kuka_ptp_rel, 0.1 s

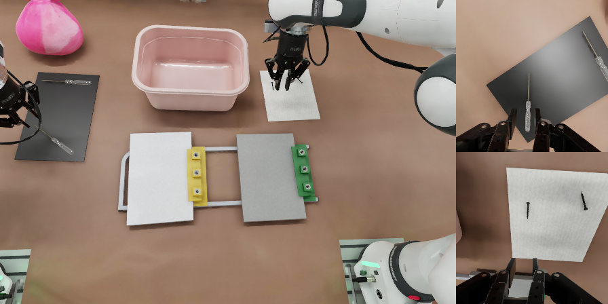R joints 25 37 -5 -90 11 106 10, 537 -280 90, -40 -2 -92, 10 -99 -3, 25. L joints -32 -6 16 -154 1 149 -70, 399 419 118, 0 0 -100, 80 -60 1, 27. Camera 10 -9 859, 37 -11 -92, -4 -99 10

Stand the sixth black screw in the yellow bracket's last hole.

R: PTP_REL {A1 -0.47, A2 2.90, A3 0.10, A4 4.08, A5 0.05, A6 -1.37, A7 0.06}
R: GRIP(24.9)
L: GRIP(27.3)
